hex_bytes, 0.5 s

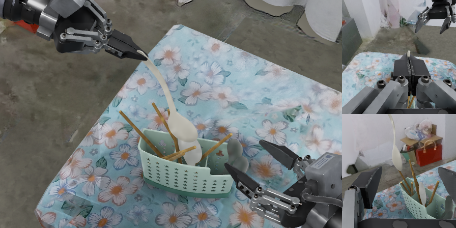R 107 537 292, -65 17 74, 76 22 62, 73. L -42 463 413, 90 35 -27, -31 5 -95, 3. Camera 868, 0 83 56, 100 0 0

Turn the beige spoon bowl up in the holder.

8DA7A77F98BD9AD9626A876B7E183278DBA955CFFF
